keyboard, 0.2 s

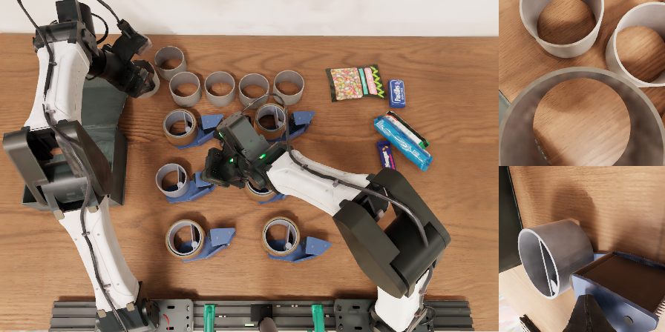R -98 713 227, -71 71 4, 70 71 -6, 0. L -266 671 469, 30 88 37, 79 -2 -61, 80. Camera 777, 1 94 33, 100 -1 0

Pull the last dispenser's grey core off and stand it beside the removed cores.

L> d4 f28 s1 k2 l1 x17
